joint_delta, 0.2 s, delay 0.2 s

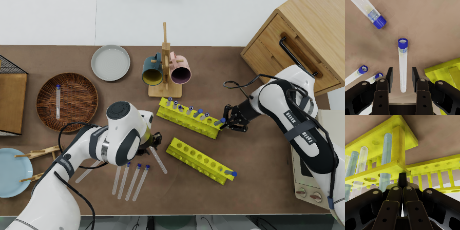R joints 1 24 2 -98 33 95 49, 543 -193 104, -39 54 -75, -82 -58 1, 0. L joints -2 17 -26 -117 -14 118 -48, 450 106 46, -34 -20 -92, 50 -86 0, 34. Camera 464 36 897, 16 -3 -99, -1 -100 2

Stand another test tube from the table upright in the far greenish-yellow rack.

R504503499488498520496499 L495525503494507532499499
